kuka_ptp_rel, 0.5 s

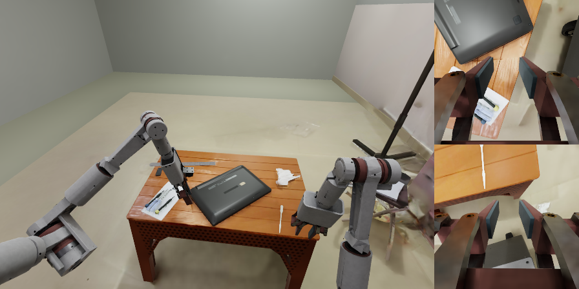R joints 133 -97 -93 -113 -15 142 13, 480 -261 97, 23 -7 -97, -32 -95 -1, 29. L joints -137 -90 135 -92 -44 110 20, 610 101 102, 4 -25 -97, -99 -17 0, 36. Torso joints 129. Base. Camera 109 -1 655, 83 0 -55, 1 -100 1

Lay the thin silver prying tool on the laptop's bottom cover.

R: GRIP(29.2)
L: GRIP(36.1)
SET_base({forward 24.5, left 2.6, turn_left 0.24})
